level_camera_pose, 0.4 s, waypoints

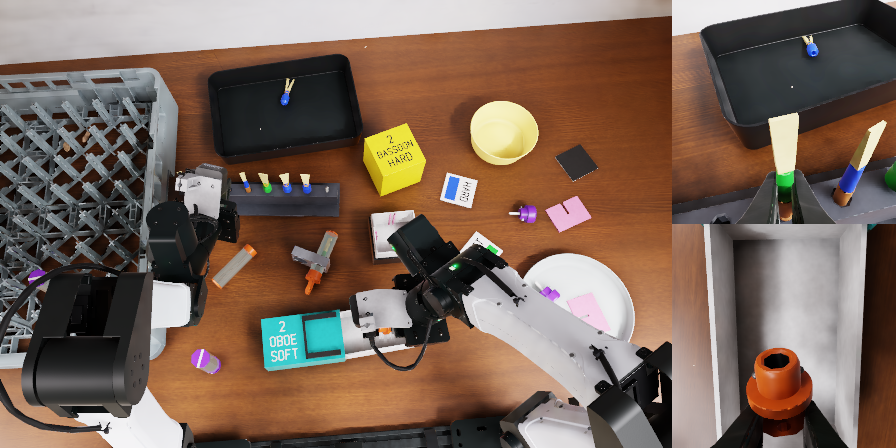R 84 858 168, -31 95 -6, -17 1 99, 20. L -197 841 394, 21 37 91, 98 0 -22, 8. Camera 915, -1 93 36, 100 1 0
R521715292469595494483501599020 L451710349521537591598500478008

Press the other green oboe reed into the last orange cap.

R520704296462593495485499599016 L449695349520530593598497480002
